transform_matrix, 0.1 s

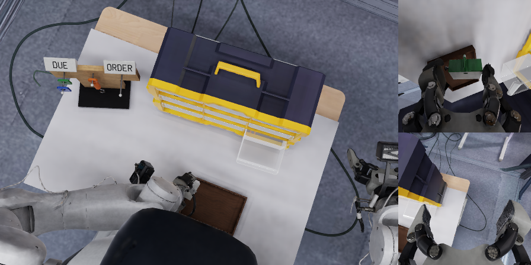R 459 -337 321, 80 23 -56, 28 -96 0, 120. L 235 45 71, 25 -16 -95, 93 -22 28, 64. Camera 204 -8 1376, 14 5 -99, 36 -93 0
right matrix: 0.538 0.279 0.795 0.459 0.155 -0.960 0.232 -0.337 0.829 -0.002 -0.560 0.321; gripper: 0.120
left matrix: 0.253 0.934 0.250 0.235 0.962 -0.217 -0.165 0.045 -0.100 0.283 -0.954 0.071; gripper: 0.064

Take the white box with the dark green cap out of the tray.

left matrix: 0.364 0.874 0.321 0.237 0.931 -0.344 -0.118 0.071 0.007 0.342 -0.940 0.071; gripper: 0.023
